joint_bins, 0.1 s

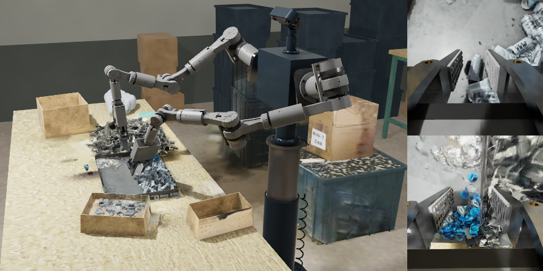R joints -35 85 109 -54 7 113 1, 589 -308 75, -9 0 -100, 0 -100 0, 47. L joints 8 106 -32 -28 -83 52 35, 580 -109 32, 15 -54 -83, -98 -16 -7, 29. Camera 942 1674 845, -32 -88 -34, -94 35 0

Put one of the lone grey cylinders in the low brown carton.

128 128 128 128 128 128 128 147 128 129 128 129 127 128 129 95
